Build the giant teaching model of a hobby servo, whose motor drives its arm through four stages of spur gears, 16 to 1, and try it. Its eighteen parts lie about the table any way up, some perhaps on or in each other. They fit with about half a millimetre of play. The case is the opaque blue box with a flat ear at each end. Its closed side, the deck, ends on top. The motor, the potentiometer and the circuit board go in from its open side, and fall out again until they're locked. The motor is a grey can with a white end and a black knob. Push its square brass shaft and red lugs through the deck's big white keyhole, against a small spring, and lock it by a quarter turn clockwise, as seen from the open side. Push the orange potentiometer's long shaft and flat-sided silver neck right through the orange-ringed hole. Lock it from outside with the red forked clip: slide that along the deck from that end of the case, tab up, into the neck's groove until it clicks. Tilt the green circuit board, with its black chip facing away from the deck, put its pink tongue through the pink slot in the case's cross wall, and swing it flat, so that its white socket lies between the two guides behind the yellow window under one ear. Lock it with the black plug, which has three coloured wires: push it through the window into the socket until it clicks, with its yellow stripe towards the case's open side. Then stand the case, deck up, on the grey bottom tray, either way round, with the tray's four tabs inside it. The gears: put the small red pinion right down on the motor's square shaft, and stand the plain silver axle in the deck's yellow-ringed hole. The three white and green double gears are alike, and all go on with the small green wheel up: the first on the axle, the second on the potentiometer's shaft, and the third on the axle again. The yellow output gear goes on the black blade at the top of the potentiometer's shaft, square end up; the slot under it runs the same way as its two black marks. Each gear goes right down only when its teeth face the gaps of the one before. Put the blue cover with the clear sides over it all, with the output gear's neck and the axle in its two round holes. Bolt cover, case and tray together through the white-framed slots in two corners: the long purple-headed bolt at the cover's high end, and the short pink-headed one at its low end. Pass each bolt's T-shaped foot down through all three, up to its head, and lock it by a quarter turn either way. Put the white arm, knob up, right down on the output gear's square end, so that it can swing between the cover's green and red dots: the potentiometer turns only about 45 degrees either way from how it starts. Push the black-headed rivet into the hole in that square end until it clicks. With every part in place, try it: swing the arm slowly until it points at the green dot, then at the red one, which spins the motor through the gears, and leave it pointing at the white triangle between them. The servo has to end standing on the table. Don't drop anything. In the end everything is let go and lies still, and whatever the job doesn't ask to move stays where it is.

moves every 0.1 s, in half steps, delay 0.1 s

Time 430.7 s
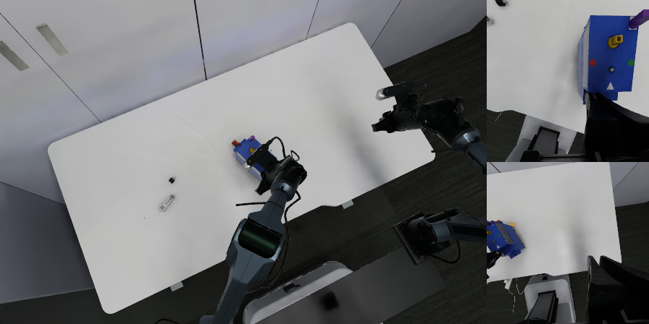C575 R601739349491595530595498533016 L523782320482597518568499574006

L504510497
L504508497
L504508497
L504508497
L504508497
L504508497
L504508497
L504508497
L504508497
L502498496
L502488496
L502486496
L502484496
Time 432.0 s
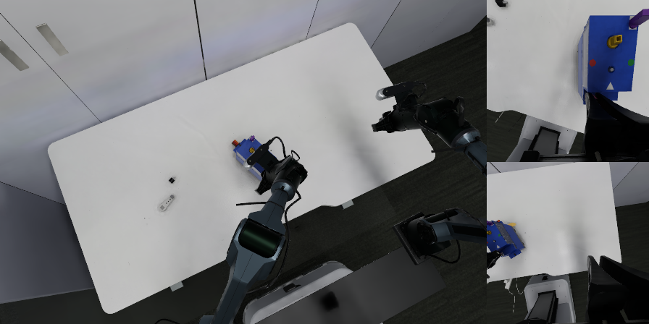C575 R601739349491595530595498533016 L523782320481597518568499573006

L502484496
L504486497
L504490497499500502495
L505494498496500503495
L507496499492500507495
L506498501489500510495
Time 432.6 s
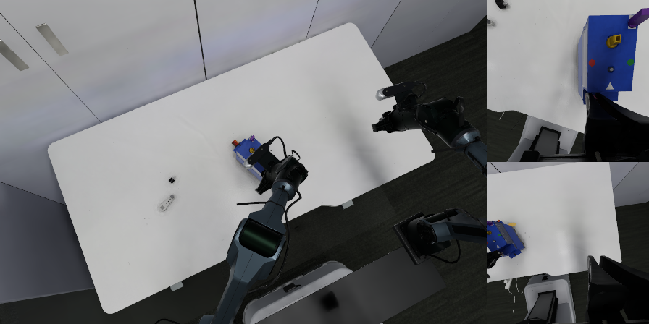C575 R601739349491595530595498533016 L523782320480597517568502573006

L504498502492498507495
L498498499494498504495
L502498496501500498495
L504500491504500495495
L502500492504500495495
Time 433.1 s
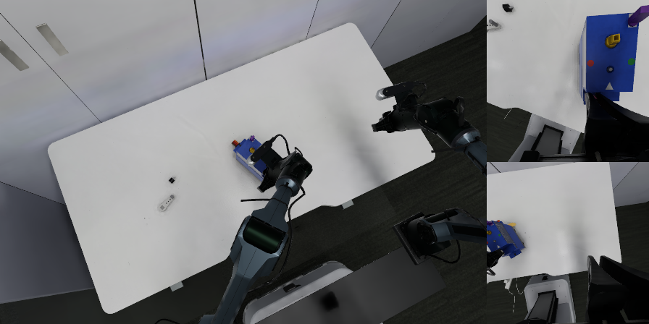C575 R601739349491595530595498533016 L523782320477596514568506573006

L501500494504500495495
L497500496
L496500498498498499495
hold
L496500500
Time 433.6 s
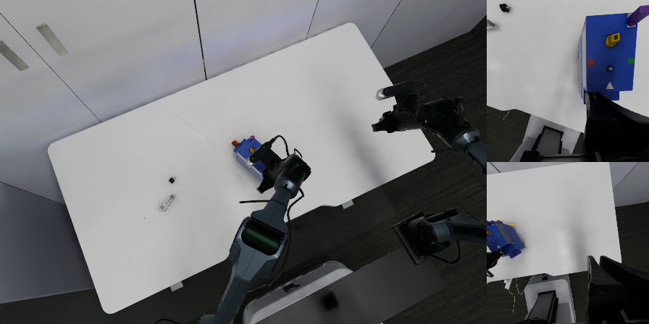C575 R601739349491595530595498533016 L523782320478596515569504572006

L497500496502498496495
L498500495505498494495
L499500493505496494495
L499500493505496494495
L499500497
